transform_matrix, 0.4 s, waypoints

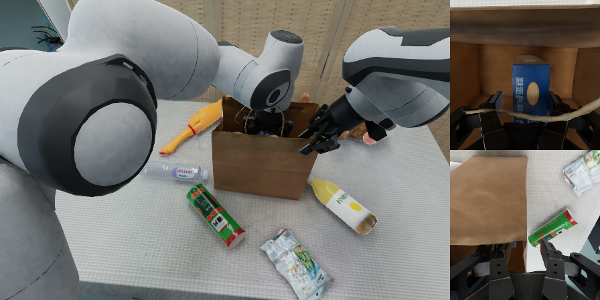R 473 -141 276, 0 50 -86, -100 3 2, 40. L 542 -45 189, 0 0 -100, -2 -100 0, 58. Camera 7 40 789, 63 3 -78, 9 -100 3
right matrix: -0.042 -0.999 -0.003 0.473 -0.864 0.035 0.502 -0.141 -0.502 0.024 -0.865 0.276; gripper: 0.040
left matrix: 1.000 -0.016 0.005 0.542 -0.016 -1.000 0.003 -0.045 0.005 -0.003 -1.000 0.189; gripper: 0.058

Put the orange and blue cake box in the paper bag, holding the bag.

right matrix: -0.058 -0.998 -0.001 0.473 -0.871 0.050 0.489 -0.167 -0.488 0.030 -0.872 0.313; gripper: 0.080
left matrix: 1.000 -0.018 -0.001 0.543 -0.018 -1.000 0.000 -0.046 -0.001 0.000 -1.000 0.247
